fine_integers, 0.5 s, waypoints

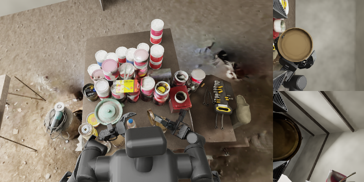R 311 -58 340, 33 85 40, 50 21 -84, 101. L 278 -2 323, 31 -94 15, -95 -31 1, 107. Camera -44 13 1443, 43 1 -90, -2 -100 -2
31146,-5765,34023,-11801,-227,-6826,10112,27834,-157,32345,13064,-9402,15172,10711

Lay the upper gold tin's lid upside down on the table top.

31752,-7419,34385,-11278,707,-6698,8452,29054,-3486,32996,12893,-9398,15203,10800
